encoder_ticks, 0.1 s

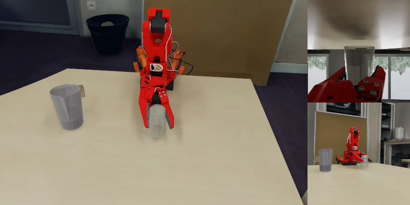R joints 0 24 78 -84 93, 229 13 51, 96 1 -30, -1 100 0, 44. Camera 686 35 483, -78 -5 -63, -9 100 3
2047,2323,2930,1098,3107,44

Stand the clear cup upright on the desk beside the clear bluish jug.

2132,2403,2825,1071,3089,22
